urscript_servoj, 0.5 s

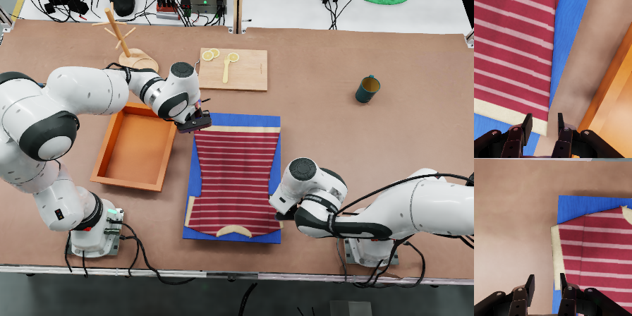R joints 43 -28 45 -164 30 138 -123, 44 -191 135, -1 -3 -100, -6 100 -3, 38. L joints -58 6 11 -136 -4 140 118, 340 166 135, -4 0 -100, -31 95 2, 37. Camera -276 0 1282, 40 -1 -92, 3 -100 2
servoj([0.7442, -0.4850, 0.7931, -2.8550, 0.5213, 2.4059, -2.1383]) # right
rq_move(147) # right
servoj([-1.0105, 0.0971, 0.1975, -2.3819, -0.0640, 2.4499, 2.0587]) # left
rq_move(148) # left

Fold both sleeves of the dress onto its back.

servoj([0.7841, -0.5163, 0.8169, -2.8500, 0.5525, 2.4096, -2.1608]) # right
rq_move(148) # right
servoj([-1.0187, 0.0685, 0.1948, -2.4062, -0.0101, 2.4727, 2.0840]) # left
rq_move(147) # left
